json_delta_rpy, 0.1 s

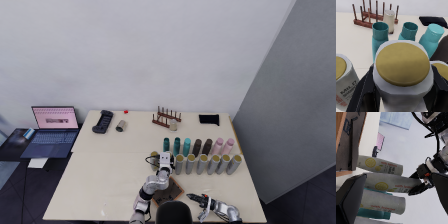R 208 -90 118, 37 93 0, -27 10 96, 75. L 387 10 208, 92 -20 -35, -17 -98 11, 36. Camera -43 44 1009, 69 -4 -72, -4 -100 2

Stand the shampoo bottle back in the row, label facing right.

{"right": {"grip": 0.92}, "left": {"position": {"x": 1.5, "y": -0.1, "z": -4.3}, "rotation": {"roll": 0.9, "pitch": 0.2, "yaw": 0.2}, "grip": 0.18}}
